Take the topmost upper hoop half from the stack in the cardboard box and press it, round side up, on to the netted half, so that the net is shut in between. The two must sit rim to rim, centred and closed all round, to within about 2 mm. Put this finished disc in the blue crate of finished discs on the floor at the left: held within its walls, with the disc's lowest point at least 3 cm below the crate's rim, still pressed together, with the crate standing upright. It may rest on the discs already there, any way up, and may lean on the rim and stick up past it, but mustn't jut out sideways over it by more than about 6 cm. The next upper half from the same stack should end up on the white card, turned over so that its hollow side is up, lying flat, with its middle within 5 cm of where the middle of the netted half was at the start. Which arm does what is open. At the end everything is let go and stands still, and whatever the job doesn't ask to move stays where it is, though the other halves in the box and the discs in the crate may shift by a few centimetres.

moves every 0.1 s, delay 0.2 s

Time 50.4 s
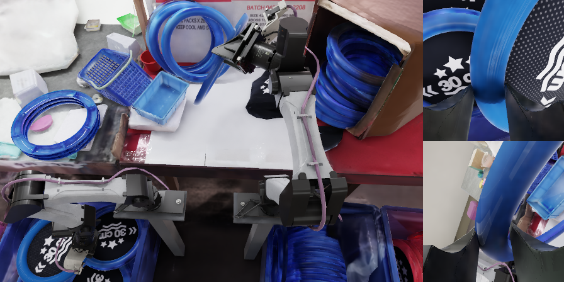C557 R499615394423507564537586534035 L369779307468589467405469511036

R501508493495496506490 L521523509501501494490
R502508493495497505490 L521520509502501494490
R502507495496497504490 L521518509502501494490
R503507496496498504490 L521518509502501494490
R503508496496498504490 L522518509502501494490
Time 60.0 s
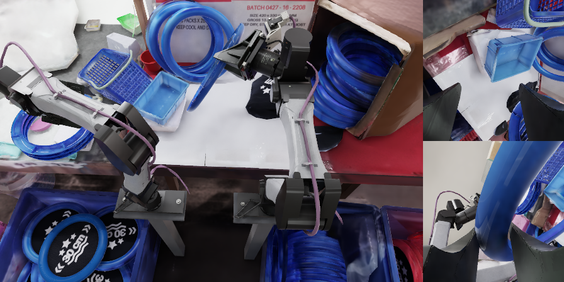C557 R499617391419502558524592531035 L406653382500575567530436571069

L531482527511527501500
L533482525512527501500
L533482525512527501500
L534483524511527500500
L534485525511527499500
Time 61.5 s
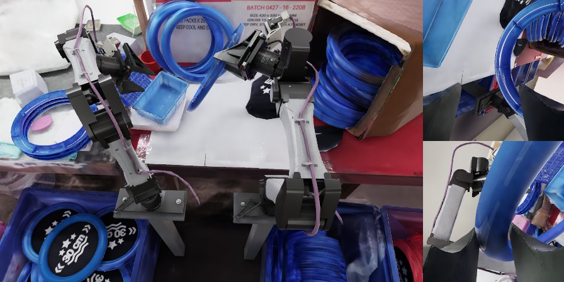C557 R499617391419502558524592531035 L445655407569559542559421514069

L530510513503516492500
L530508512503515492500
L531509511503515492500
L521505509503510493500
L517502508503508494500
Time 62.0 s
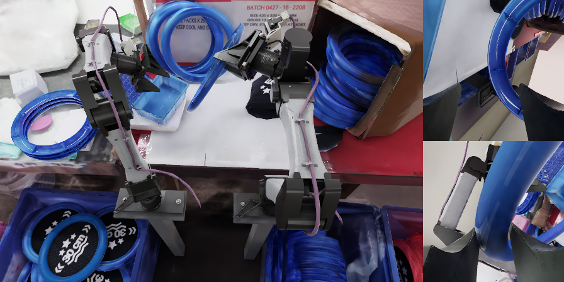C557 R499617391419502558524592531035 L457661410581554524555416504069

L516501509503508494500
L518503509503508494500
L516504508503507494500
L513502507503506495500
L512501508503505495500
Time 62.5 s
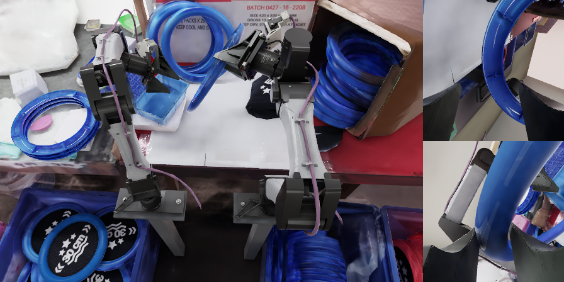C557 R499617391419502558524592531035 L463663411585551516552414500069

L512501508502505495500
L511501507502505495500
L511501507502505495500
L509500507503504496500
L507499507503502496500
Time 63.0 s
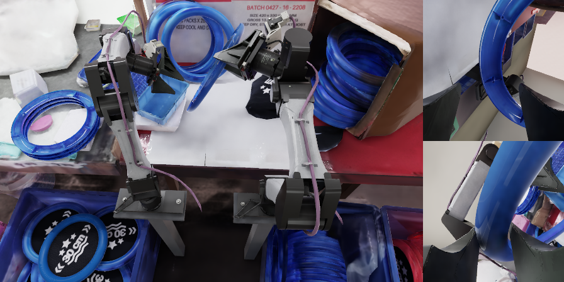C557 R499617391419502558524592531035 L467665411587549510549413497069

L504498507503501496500
L503498507503501496500
L503498507503501496500
L503498507503501497500
L503499505502501497500
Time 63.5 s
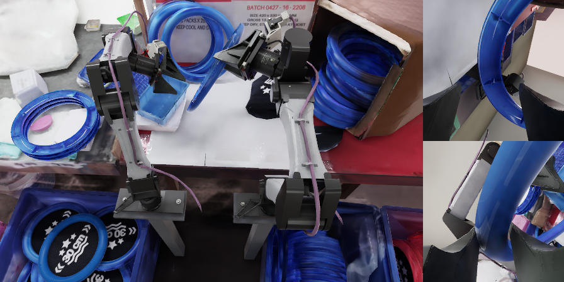C557 R499617391419502558524592531035 L468665412587548510548413496069

L502499503
L501499502
hold
hold
hold
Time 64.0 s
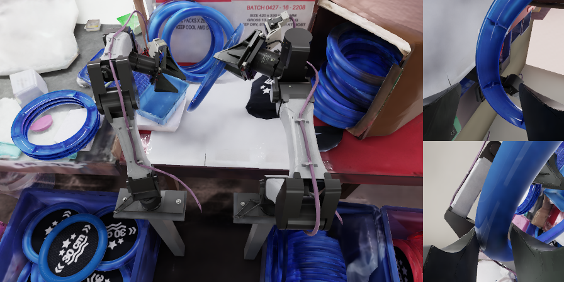C557 R499617391419502558524592531035 L468665413589545510546411494069

hold
hold
L510508496499501500500
L519516492498502499500
L517514489496502499500
L517511485494501499495
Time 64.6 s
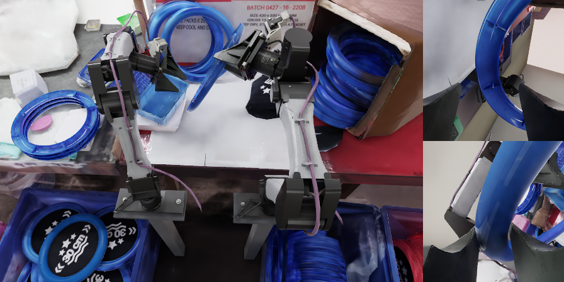C557 R499617391419502558524592531035 L471667414589545509546412490069

L514508488497500499495
L514507487496500499500
L513501487497499499500
L512498488
L510495488
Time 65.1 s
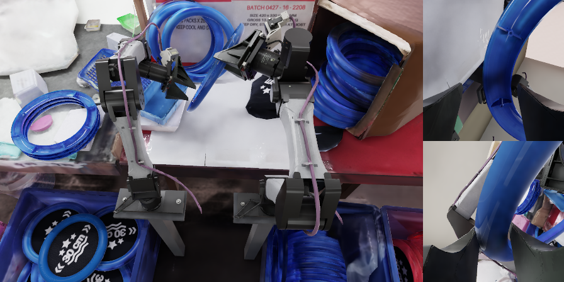C557 R499617391419502558524592531035 L477674411590544504544411493065

L509494488498498500495
L507495489499498500495
L507496489
L507496489
L506496490
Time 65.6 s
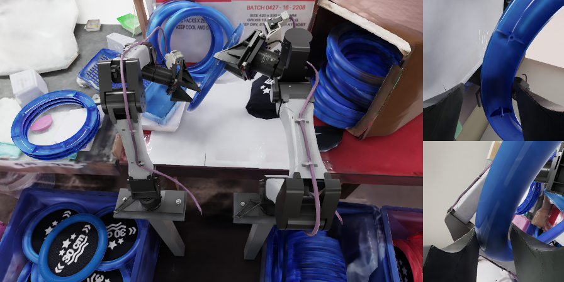C557 R499617391419502558524592531035 L481675410590544504544411493061

L505496490
L503495491499499500460
L502494492499499500460
L498497494500499502460
R500498500 L496499495500498503462
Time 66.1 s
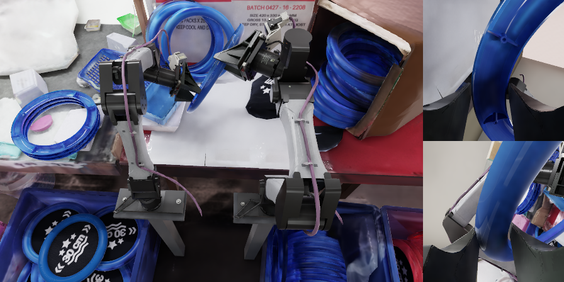C557 R499618391419502558524592531035 L483675408591542504542410494039

R500498500 L496499495500498503462
R500498500 L496499494500498503462
R500498500 L497499495500498503490
R500498500 L497500496
R500498502 L499500498
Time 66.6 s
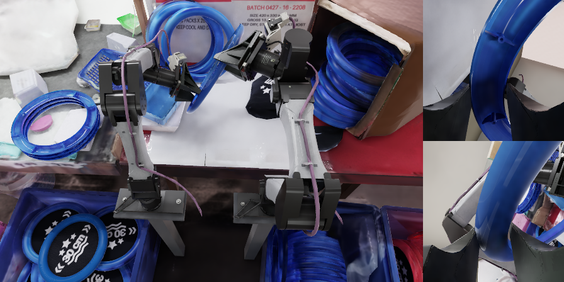C557 R499618391418502557524592531035 L483675407590542505543410495039

R500499502
R500499503
R500499503
R500499503
R501500503
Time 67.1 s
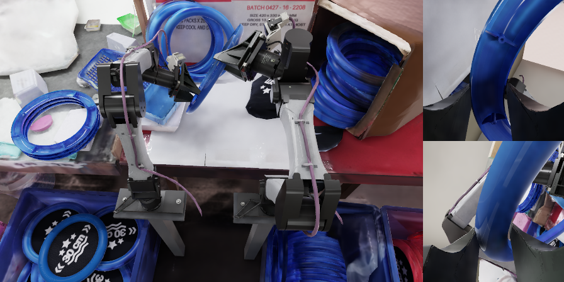C557 R499617390418502557523592531035 L483674407590544506544410496039

R501500503
R501500502
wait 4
R501500501500501500536
R501499501500501500536
R511499492499500501533
R520499480496498503505 L501496501500500496490
